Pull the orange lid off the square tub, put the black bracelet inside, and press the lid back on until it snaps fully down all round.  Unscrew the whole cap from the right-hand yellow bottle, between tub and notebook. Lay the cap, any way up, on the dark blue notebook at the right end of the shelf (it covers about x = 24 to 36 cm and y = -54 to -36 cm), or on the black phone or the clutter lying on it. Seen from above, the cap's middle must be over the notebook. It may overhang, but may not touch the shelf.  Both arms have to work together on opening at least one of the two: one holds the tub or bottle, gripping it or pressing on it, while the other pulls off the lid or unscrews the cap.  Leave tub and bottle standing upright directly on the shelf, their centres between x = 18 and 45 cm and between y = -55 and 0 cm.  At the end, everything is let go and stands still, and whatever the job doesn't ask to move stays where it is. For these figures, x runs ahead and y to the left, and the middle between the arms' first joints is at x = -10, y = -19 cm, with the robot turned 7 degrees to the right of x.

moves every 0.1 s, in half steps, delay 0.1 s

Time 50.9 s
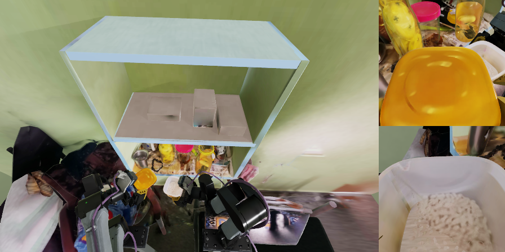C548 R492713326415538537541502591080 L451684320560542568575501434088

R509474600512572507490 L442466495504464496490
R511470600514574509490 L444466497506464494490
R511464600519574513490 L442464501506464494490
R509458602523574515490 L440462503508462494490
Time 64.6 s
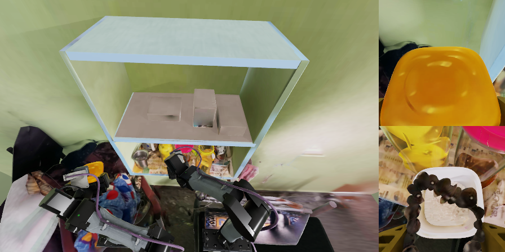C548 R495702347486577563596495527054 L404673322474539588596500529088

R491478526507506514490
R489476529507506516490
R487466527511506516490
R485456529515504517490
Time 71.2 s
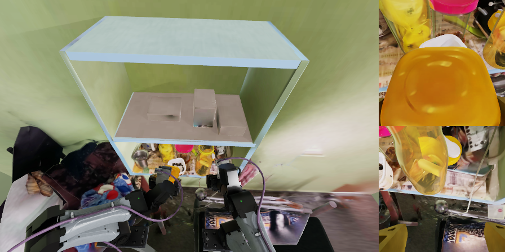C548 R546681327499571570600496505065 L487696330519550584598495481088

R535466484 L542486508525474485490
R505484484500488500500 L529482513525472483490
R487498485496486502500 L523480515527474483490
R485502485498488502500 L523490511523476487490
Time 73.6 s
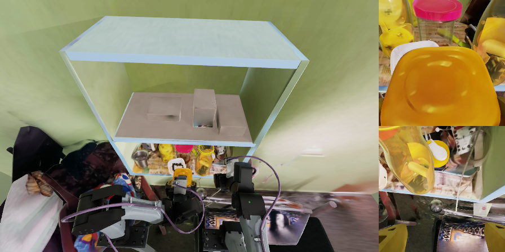C548 R550677325497571570600496507065 L501702329506533594600494496088

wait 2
L493506526498490500490
L484508553498478498490
L477508577498468496490
L474506585500464494490
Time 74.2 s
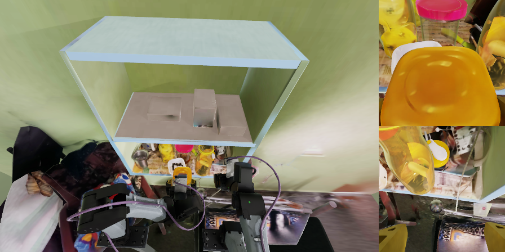C548 R550677325497571570600496507065 L499703335497534594600495505088

L483502557500474496490
L484506549498478500490
L480508545498480504490
L478512537496484508490
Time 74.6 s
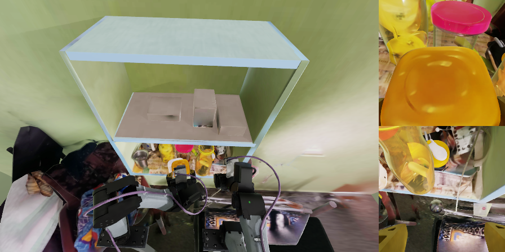C548 R550677325497571570600496507065 L499703345487534593598490517088

L471518533495484512490
L475518527493488514490
L477516529493488514490
L477514519493490512490
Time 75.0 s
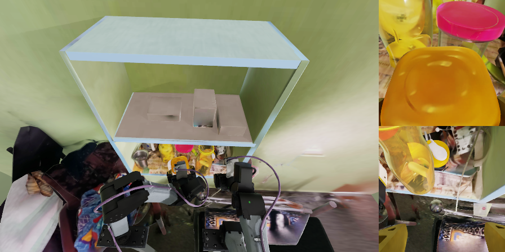C548 R550677325497571570600496507065 L497705349481534592597492523088

L480518511493494514490
L482520505493496514490
L482522505493496514490
L482522505493496514490
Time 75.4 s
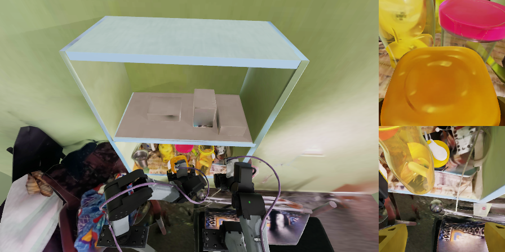C548 R550677325497571570600496507065 L497707351478535591597495525088

L482522505493496514490
L482522505493496514490
L482518505493496512490
L482510505494496510490
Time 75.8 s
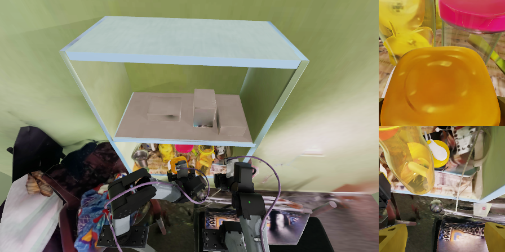C548 R550677325497571570600496507065 L496710351477536590597498526088

L484506503494496510490
L484506503496496508490
L484506503496496508490
L482508503494496510490
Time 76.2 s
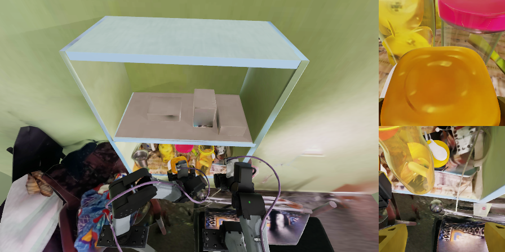C548 R550677325497571570600496507065 L497710352476536590597498526088

L484506501496498508490
L490504500496498506490
L494504498
L496502498
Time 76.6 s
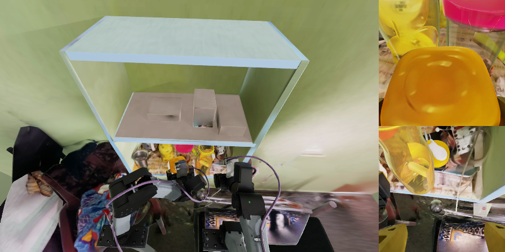C548 R550677325497571570600496507065 L494711352474536589596502527088

hold
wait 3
L502506502
L502514502
L502518502
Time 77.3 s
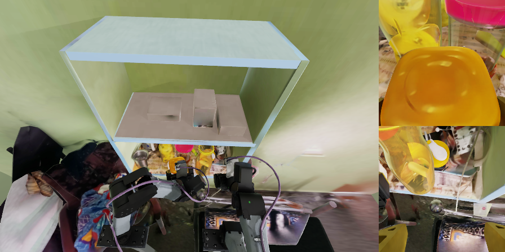C548 R550677325497571570600496507065 L494712352473537589596504527088

L502520502
L504516502
L506520500
L506524500
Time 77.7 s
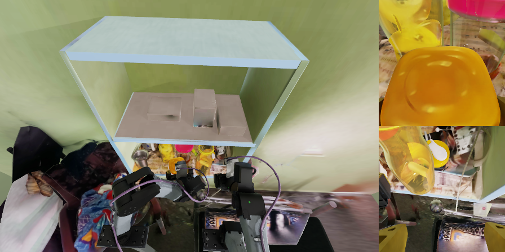C548 R550677325497571570600496507065 L493713352472535589596505529088

L504526498
L504526498496504496490
L504524496494504496490
L504526494494506496490
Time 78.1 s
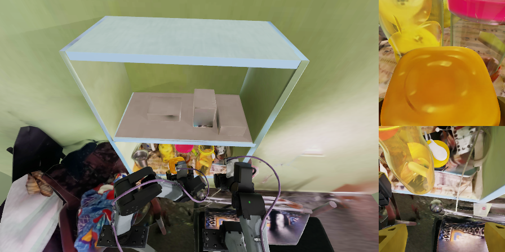C548 R550677325497571570600496507065 L494713353471533590595503530088

L504524494494506496490
L504526494494506496490
L502524494492506498490
L502524494492506500490
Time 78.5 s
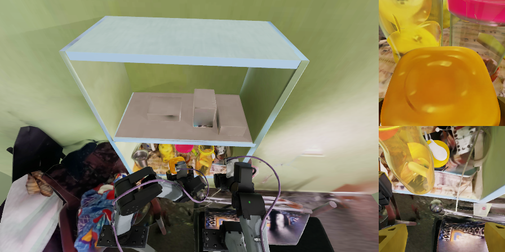C548 R550677325497571570600496507065 L494713353472533590595501530088

L502522492490506502490
L500520492490504504490
L500518494490504504490
L502516494492504504490
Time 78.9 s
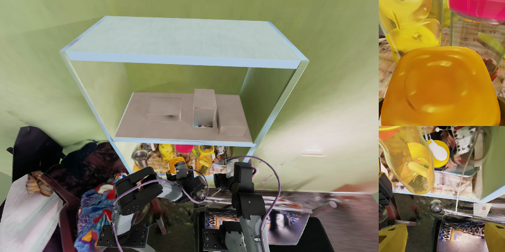C548 R550677325497571570600496507065 L494714353472533590596500529088

L502512494492504502490
L500512494492504502490
L502512494492504504490
L500512494492504504490
L500512494492504504490
L500512494492504504490
L500512494492504502490
L500512494492504502490
L500512494492504504490
L500512494492504504490
L500502494492504502490
L500494494492504502490
L500484494492504504490
L500476494492504504490
L500476494494504504490
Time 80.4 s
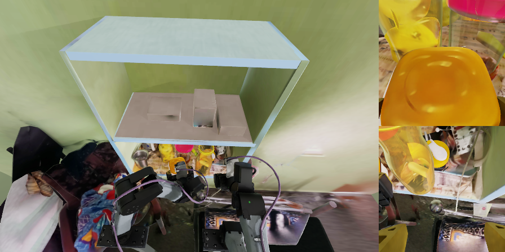C548 R550677325497571570600496507065 L494714353473534590596500529088

L500476494496502504490
L500476496
L498476496
L498476496
L498476496
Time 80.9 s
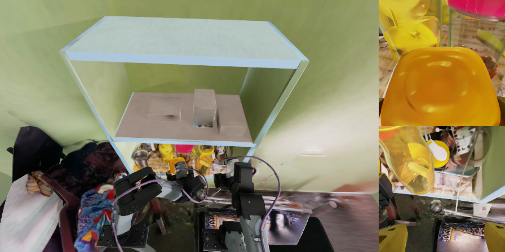C548 R550677326497571570600496507065 L494714352474536590596500528088

L498476498
L498478500
L500480502
L500480504506498500490
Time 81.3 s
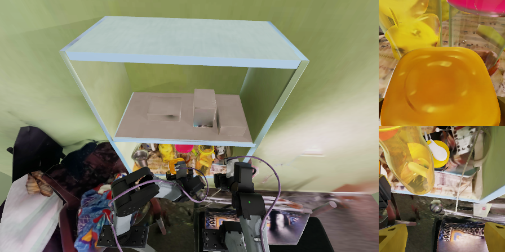C548 R550677326497571570600496507065 L494714351474539588596504527088

L502482506508498498490
L502482506508498498490
L504482506508498496490
L504484506508498496490
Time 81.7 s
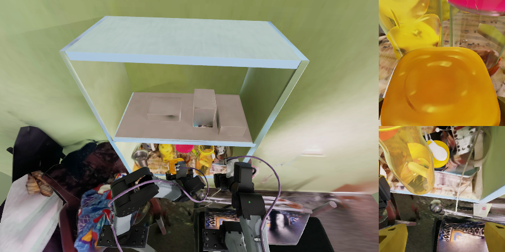C548 R550677326497571570600496507065 L493713351474539588596505526088

L504484506508498496490
L502486506508498496490
L502486504506496496490
L502488504506496496490
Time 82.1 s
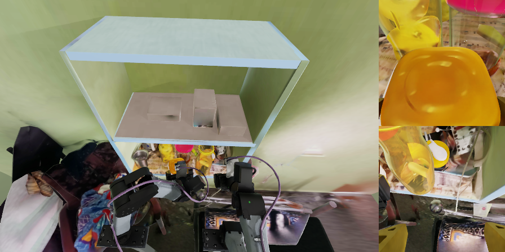C548 R550677326497571570600496507065 L493713351474538588596505526088

L502490504506498496490
L500496502
hold
hold
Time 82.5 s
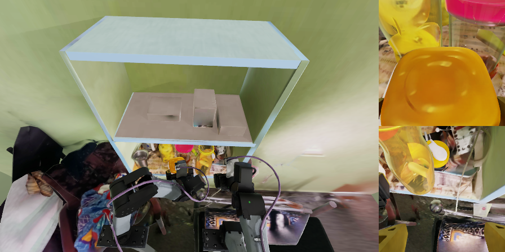C548 R550677326497571570600496507065 L494711352473537589596504527088

hold
hold
L498504498
L498504498
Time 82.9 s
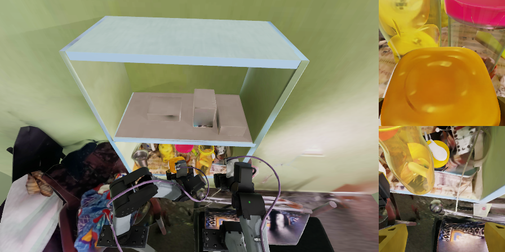C548 R550677326497571570600496507065 L494711352474536589596503527088

L496504498
L496504498
L496504498
L496512498
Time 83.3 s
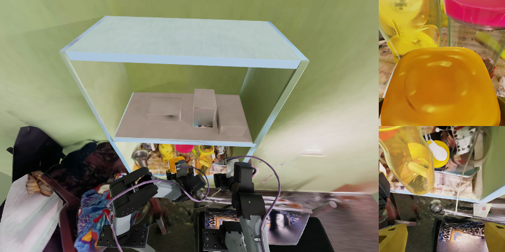C548 R550677326497571570600496507065 L494711352474536589596502527088

L498518498
L498522500
L500528500
L500528500
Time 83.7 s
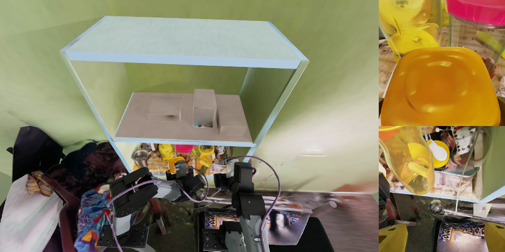C548 R550677326497571570600496507065 L494711352474536590596501527088

L498528500
L496528498496500506514
L496528498494500508505
L496528498494500508500
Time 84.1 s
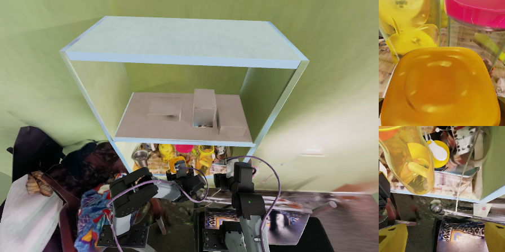C548 R550677326497571570600496507065 L494711352475535590596499528092

L496530498494500508500
L496526498494500508500
L498518498496500504500
L500508500
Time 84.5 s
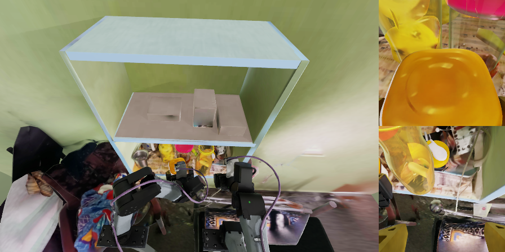C548 R550677326497571570600496507065 L494714352473536589596502528092

hold
L502496496
L504490490500502498500
L505482486
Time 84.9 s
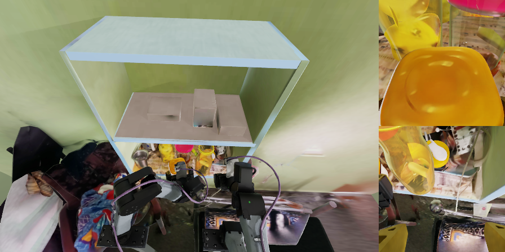C548 R550677326497571570600496507065 L494714352473536589596502528092

L507476484500504498500
L507466480502506498500
L507456480502506494500
L505446474504506492500
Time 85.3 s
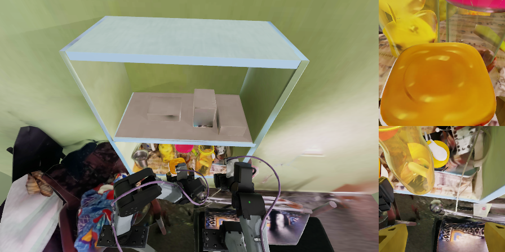C548 R550677326497571570600496507065 L496713350476536590597501526092

L503446470504506492500
L504450456504510494500
L502454448502512496500
L500460450502510496500
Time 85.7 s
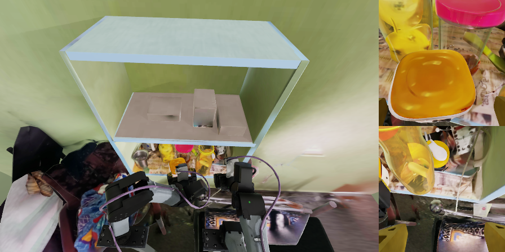C548 R550677326497571570600496507065 L499707345483535592598496520092

L496464456502508496500
L492470464502506498500
L489474468
L489476474502504500500
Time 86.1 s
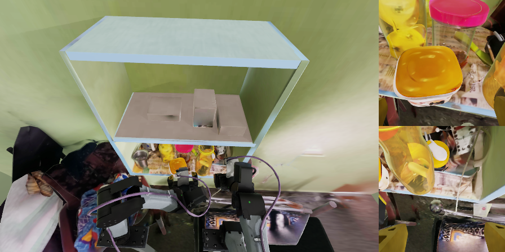C548 R550677326497571570600496507065 L500704339488535593599493516092

L489476478
L491476478502504498500
L491474478
L491474478502504498500
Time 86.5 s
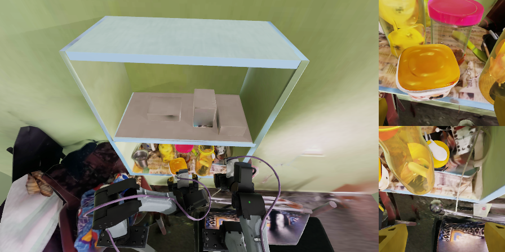C548 R550677326497571570600496507065 L501703336490535593599492514092

L489478484
L487482489
L486484493
L488486493
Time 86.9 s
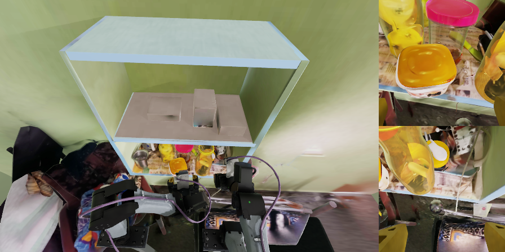C548 R550677326497571570600496507065 L501702335491535593599491513092

L488484493
L488484493
L490486494
L494492498
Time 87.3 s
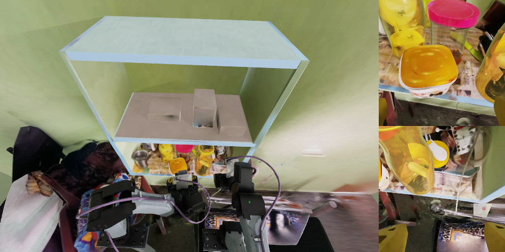C548 R550677326497571570600496507065 L500700334492534593599491512092

hold
hold
hold
hold
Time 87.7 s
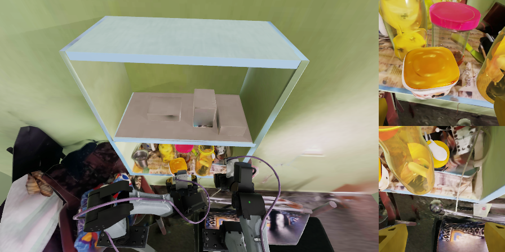C548 R550677326497571570600496507065 L500700334491534593599492513092

hold
hold
hold
hold
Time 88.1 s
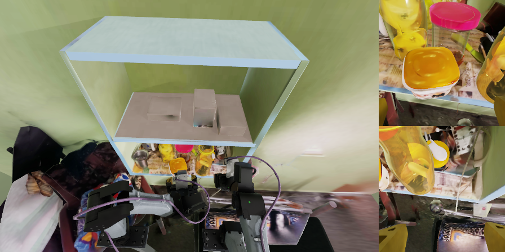C548 R550677326497571570600496507065 L500700334491534593599492513092

hold
hold
hold
hold
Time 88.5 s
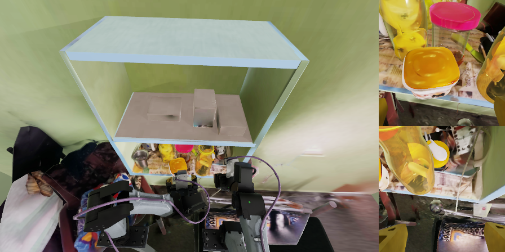C548 R550677326497571570600496507065 L500700334491534593599492513092

hold
hold
hold
hold
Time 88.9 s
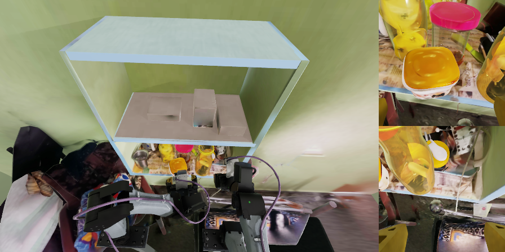C548 R550677326497571570600496507065 L500700334491534593599492513092

done
